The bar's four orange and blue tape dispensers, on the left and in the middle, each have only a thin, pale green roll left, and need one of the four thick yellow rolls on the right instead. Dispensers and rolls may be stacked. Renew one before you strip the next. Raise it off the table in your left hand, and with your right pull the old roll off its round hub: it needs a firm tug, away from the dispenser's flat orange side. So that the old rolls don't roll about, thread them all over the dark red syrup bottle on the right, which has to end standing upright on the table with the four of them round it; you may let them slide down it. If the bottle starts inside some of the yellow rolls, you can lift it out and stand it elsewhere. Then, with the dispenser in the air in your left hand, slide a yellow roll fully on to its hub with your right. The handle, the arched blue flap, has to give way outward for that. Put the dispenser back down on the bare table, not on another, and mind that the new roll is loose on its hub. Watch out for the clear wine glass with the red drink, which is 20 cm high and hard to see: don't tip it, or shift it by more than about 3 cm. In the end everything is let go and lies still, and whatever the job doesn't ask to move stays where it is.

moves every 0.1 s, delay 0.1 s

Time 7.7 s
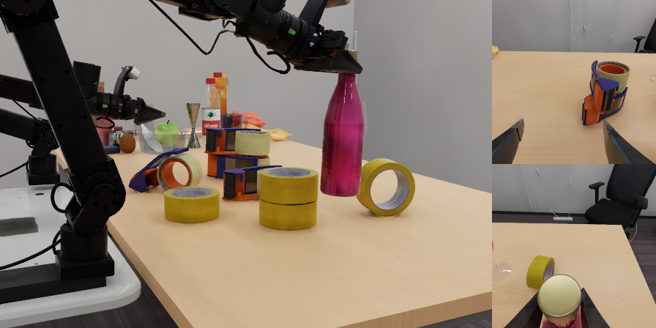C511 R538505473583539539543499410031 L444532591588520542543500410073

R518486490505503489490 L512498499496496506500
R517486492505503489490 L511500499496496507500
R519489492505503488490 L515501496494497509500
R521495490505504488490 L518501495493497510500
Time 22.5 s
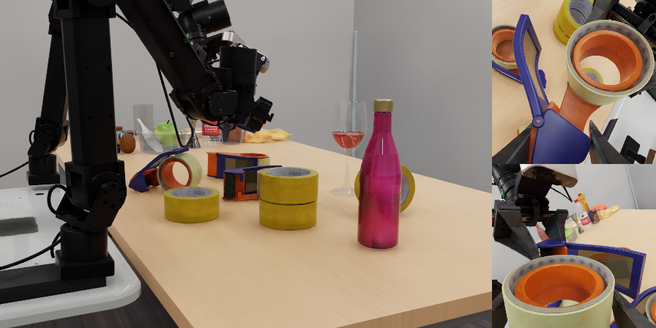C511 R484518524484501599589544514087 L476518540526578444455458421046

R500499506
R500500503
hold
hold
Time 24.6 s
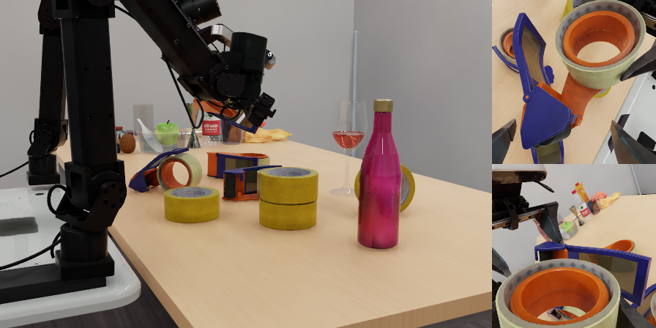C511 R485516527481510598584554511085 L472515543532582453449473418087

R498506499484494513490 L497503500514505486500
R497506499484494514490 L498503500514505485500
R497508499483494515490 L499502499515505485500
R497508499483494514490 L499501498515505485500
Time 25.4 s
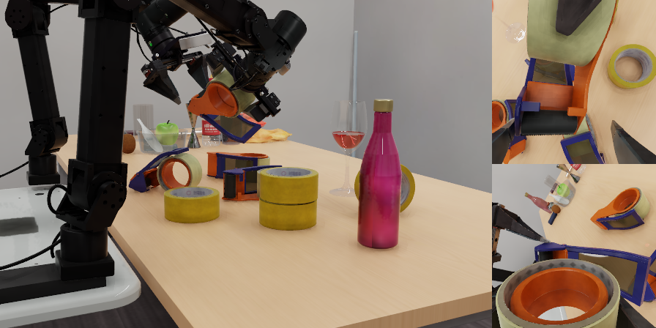C511 R487516529463536586563577495085 L468520541553582478438520424088

R495503497495497507490 L507504499505502494500
R495502498496496506490 L507503499504501494500
R495501498496496506490 L507503499504501494500
R494501498496497506490 L507502498504501494500
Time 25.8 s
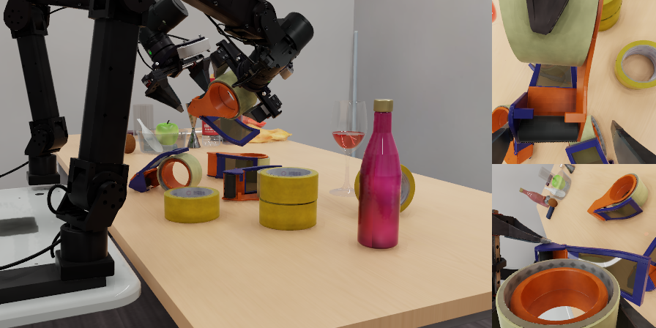C511 R487517529460540582560580490085 L470523541557580482437528427088

R494501497497497506490 L505501499503501495500
R494501497498497505490 L504498500501501497500
R494501498499498504490 L503497500
R494500498500498504490 L502497500
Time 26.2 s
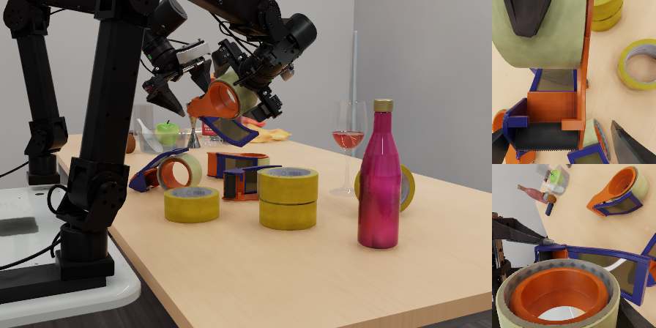C511 R487517529458542580558581488085 L471524540559579483437532429088

R494499498500498504490 L503497500
R495499498500498503490 L503497500
R496500499 L502497500
R498500500 L501498500
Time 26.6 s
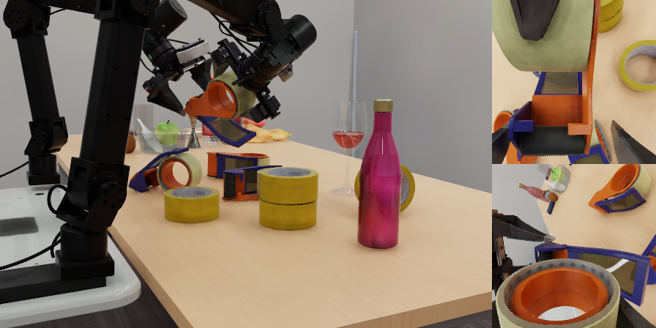C511 R486517528456541580556582488085 L471524540560578482437532429088

hold
hold
hold
hold
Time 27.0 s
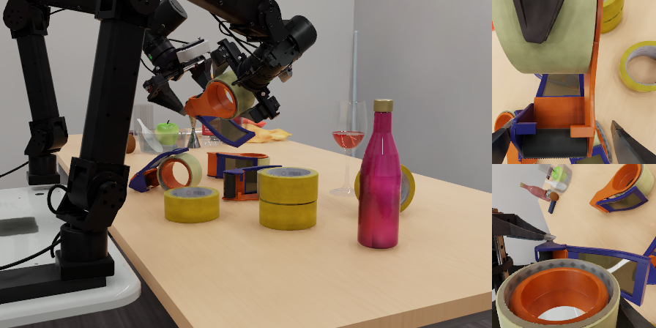C511 R486517528456541580556582489085 L471523540560578482437533430088

L502501502500500500460
L504502504499501501460
L503502504499501501460
L501502501499501501460
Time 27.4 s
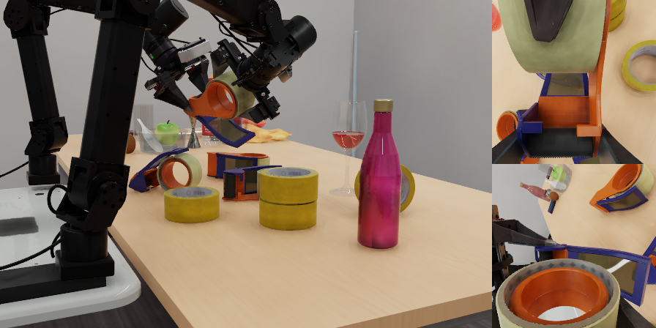C511 R486517528456541580556582489085 L472523541560578482437533430060

R503495504 L501502501499500501460
R507492508502499499490 L501502501499500501460
R512488513503498497490 L500502499
R516485515504497497490 L498504497
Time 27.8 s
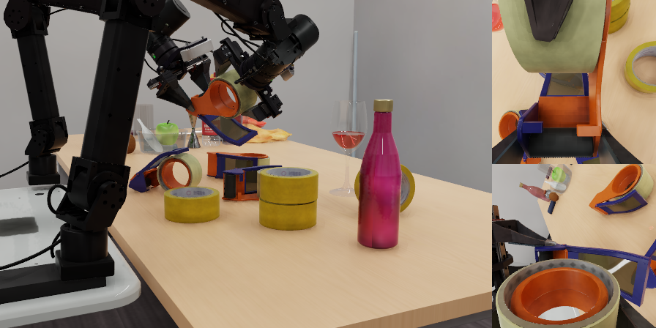C511 R487517530455541579557582489085 L473522543562577483438533429060

R518484518504498497490 L495506494499502503490
R518484518504499497490 L492508490498505504490
R518483518504500497490 L490509487498507505490
R516484514503501498490 L487510482497510506490
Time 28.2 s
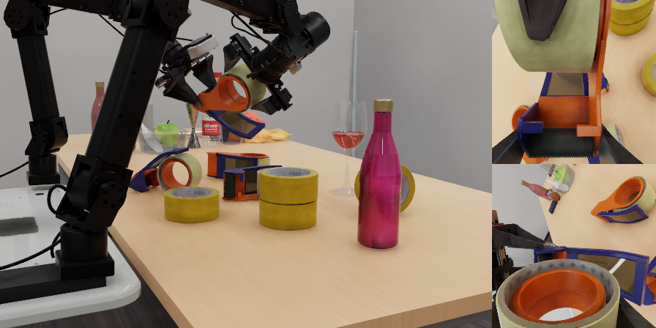C511 R492514536452542577559580493085 L476521547566574490446537424060

R515486512503502499490 L485511479497512507490
R511493508 L493507493499504504490
R508501506 L508494509502495496490
R507504505497502501490 L509492507501496495490
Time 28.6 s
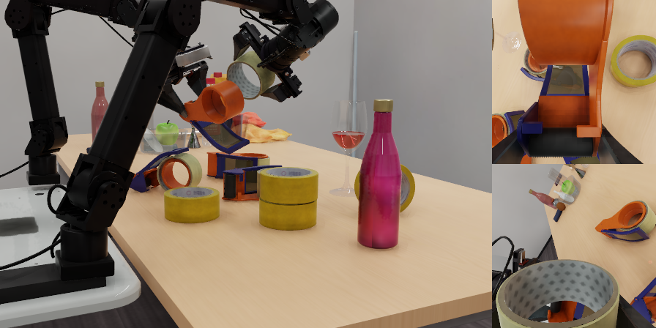C511 R496508541453538580560580498085 L470526540556580479433529432060

R507503505497502500490 L506493503500497497490
R507502505497502500490 L503495502
R507503505497502500490 L501497501
R505504503497502500490
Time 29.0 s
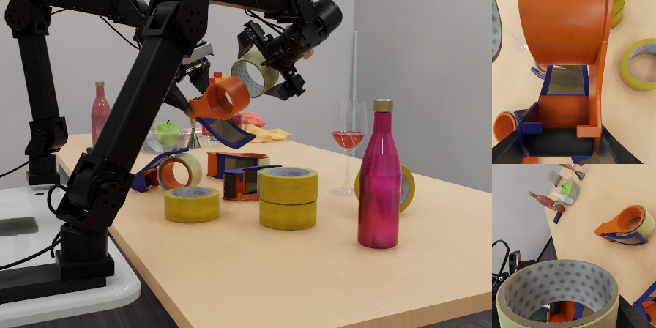C511 R498507543453538580560580497085 L472524541559579482436531430060

R504505501497502500490
R503505500497502499490
R503505500497501499490
R503506500497502499490
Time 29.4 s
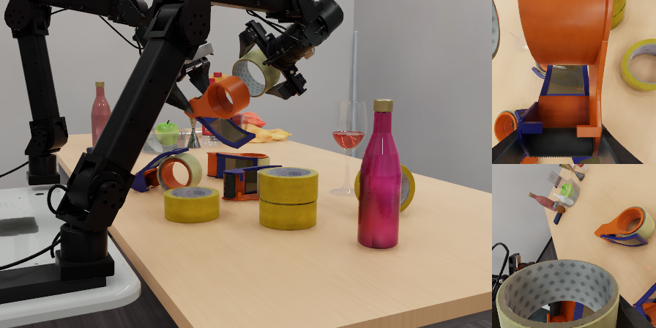C511 R499507543453538580559580497085 L472524541559579482436532430060

R502506499498502499490
R503505499
R502499499
R501497499
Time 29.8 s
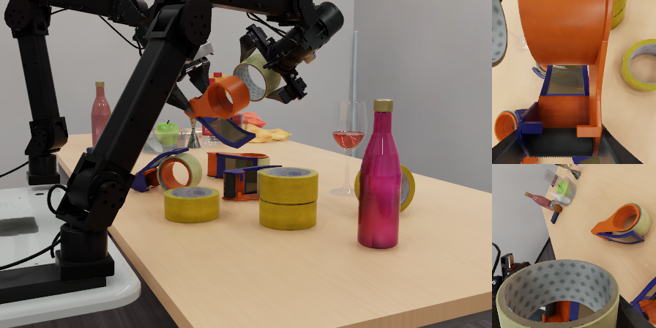C511 R499509543453540579559580495085 L472524541559579482437532429060

hold
hold
hold
R504497492500503497490
R508493484501506494490
